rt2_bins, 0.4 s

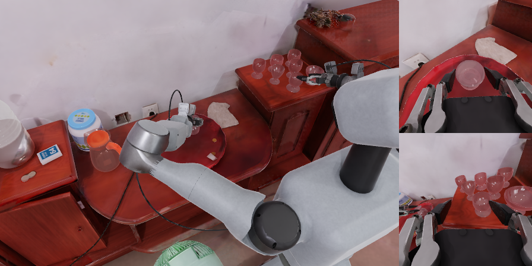R 572 -397 262, 89 23 -40, 14 -96 -26, 87. L 685 103 91, 61 -44 -66, -59 -81 0, 66. Camera -151 453 1053, 59 -27 -76, -42 -91 0

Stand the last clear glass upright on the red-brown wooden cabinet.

0 134 174 151 214 102 142 21 122 102 192 76 131 129 130
